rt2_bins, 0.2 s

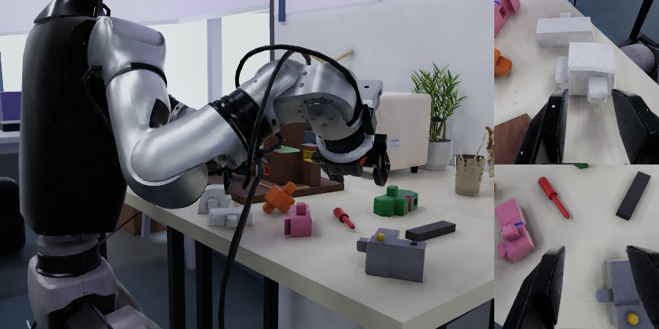R 236 -300 99, 68 36 -64, 48 -88 1, 46. L 200 1 34, -42 -76 -49, -87 49 -1, 33. Camera -232 -733 236, 55 81 -19, 83 -56 0

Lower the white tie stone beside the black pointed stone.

0 128 128 128 128 128 128 108 128 127 128 128 128 128 151
